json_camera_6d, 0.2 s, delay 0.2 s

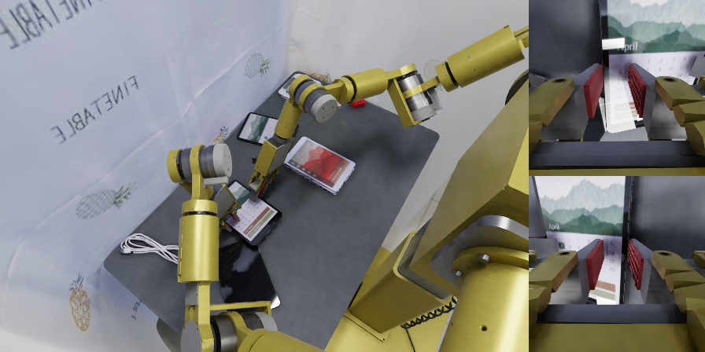R -22 53 959, -31 73 60, 56 -37 74, 26. L -93 130 906, 19 43 88, 61 -76 24, 26. Camera 876, 0 -54 -84
{"right": {"position": [-0.022, 0.053, 0.959], "rotation": [-0.769, -0.568, 0.293, 0.557, -0.370, 0.744], "gripper": 0.026}, "left": {"position": [-0.093, 0.130, 0.906], "rotation": [-0.771, -0.494, 0.403, 0.609, -0.757, 0.238], "gripper": 0.026}}

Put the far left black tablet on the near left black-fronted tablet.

{"right": {"position": [-0.023, 0.057, 0.953], "rotation": [-0.769, -0.567, 0.295, 0.554, -0.360, 0.751], "gripper": 0.024}, "left": {"position": [-0.091, 0.132, 0.904], "rotation": [-0.770, -0.495, 0.403, 0.610, -0.757, 0.235], "gripper": 0.024}}
